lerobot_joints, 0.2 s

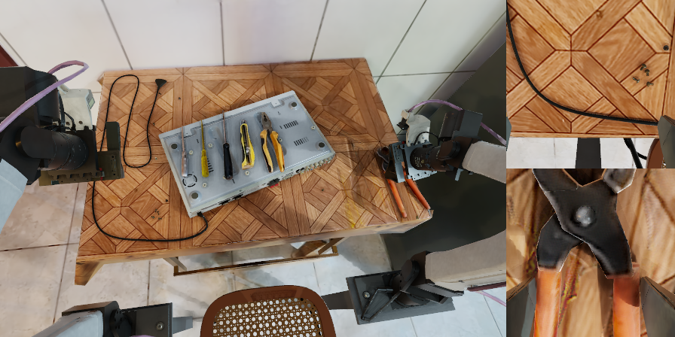R joints -25 91 43 -16 -16 -30, 293 -412 19, 49 8 -87, 16 -99 0, 61. L joints 0 74 69 -57 0 0, 280 309 187, 46 0 -89, -1 -100 0, 86. Camera 2 66 694, 45 -11 -89, -13 -99 5
{"right_j1.pos": -24.6, "right_j2.pos": 91.0, "right_j3.pos": 42.6, "right_j4.pos": -16.2, "right_j5.pos": -16.2, "right_j6.pos": -30.4, "right_grip.pos": 70, "left_j1.pos": -0.1, "left_j2.pos": 74.4, "left_j3.pos": 68.9, "left_j4.pos": -57.0, "left_j5.pos": 0.0, "left_j6.pos": 0.3, "left_grip.pos": 99}

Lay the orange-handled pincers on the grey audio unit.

{"right_j1.pos": -24.4, "right_j2.pos": 86.2, "right_j3.pos": 48.2, "right_j4.pos": -23.4, "right_j5.pos": -16.1, "right_j6.pos": -30.2, "right_grip.pos": 22, "left_j1.pos": -0.1, "left_j2.pos": 74.4, "left_j3.pos": 68.9, "left_j4.pos": -57.0, "left_j5.pos": 0.0, "left_j6.pos": 0.3, "left_grip.pos": 100}
